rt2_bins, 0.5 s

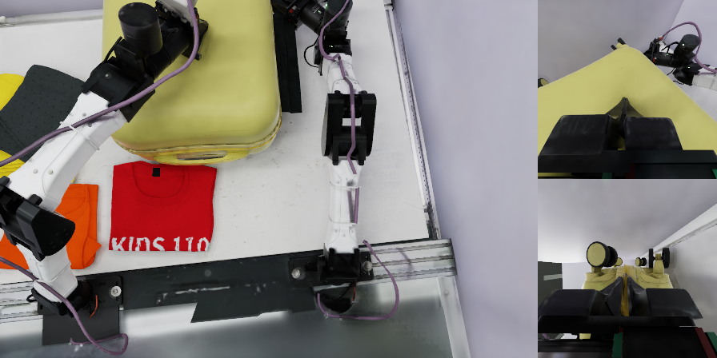R 676 -223 121, 75 66 -1, -2 0 -100, 8. L 526 -70 253, 78 -55 -30, -58 -82 -1, 0. Camera 66 -159 885, 20 -2 -98, -10 -100 0

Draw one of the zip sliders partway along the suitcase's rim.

0 136 134 128 127 129 144 232 128 128 128 128 128 129 255
